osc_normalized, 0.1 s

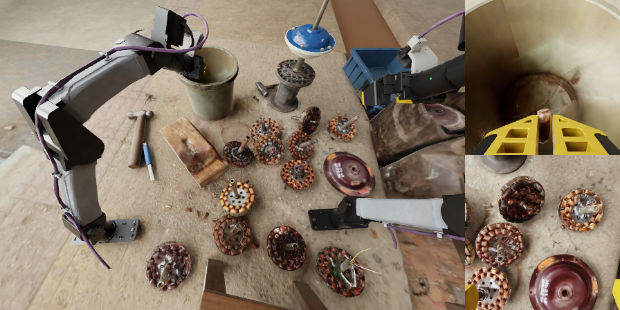R 277 -445 315, 46 -1 -89, 1 -100 1, 93. L 521 78 243, 68 -38 -63, -46 -89 4, 6. Camera -33 -5 617, 45 -5 -89, -5 -100 3

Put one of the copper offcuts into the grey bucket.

[0.000, 0.000, 0.000, 0.000, 0.000, 0.000, -1.00, 0.014, -0.001, -0.014, 0.015, -0.005, -0.007, 1.00]
